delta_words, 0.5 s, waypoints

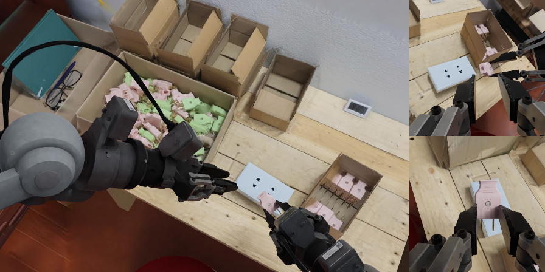R 122 711 187, -32 68 67, 77 -23 60, 24. L 39 626 209, 76 64 8, 42 -40 -82, 24. Camera 837, 0 91 42, 100 0 0

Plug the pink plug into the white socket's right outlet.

R right 14 up 23 away 11 tipaway 10 cw 2 tipleft 5 close 24 L right 40 down 8 away 16 tipnear 8 cw 8 tipleft 2 close 1
